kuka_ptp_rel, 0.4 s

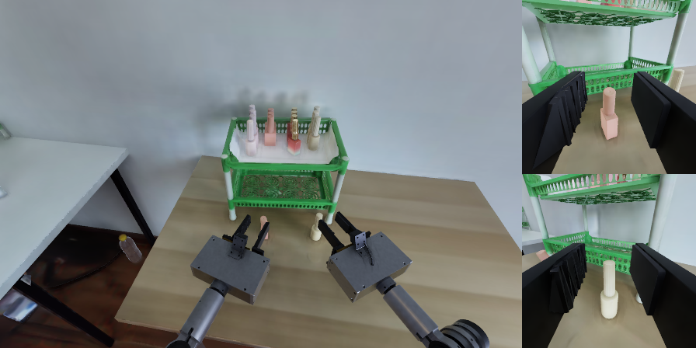R joints 115 -85 -87 -101 25 6 -16, 655 -172 120, 91 42 -3, 42 -91 1, 41. L joints 36 87 -29 -79 69 58 -96, 656 12 111, 91 -42 -4, -42 -91 -1, 41. Base. Head 0 42. Camera 291 0 613, 74 0 -67, -1 -100 -1

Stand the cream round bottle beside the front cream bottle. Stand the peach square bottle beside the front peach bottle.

R: PTP_REL {A1 1.30, A2 0.23, A3 -0.55, A4 2.44, A5 0.00, A6 -1.01, A7 0.31}
R: GRIP(41.3)
L: PTP_REL {A1 -0.72, A2 0.28, A3 0.03, A4 2.50, A5 0.17, A6 -0.75, A7 -1.96}
L: GRIP(41.4)
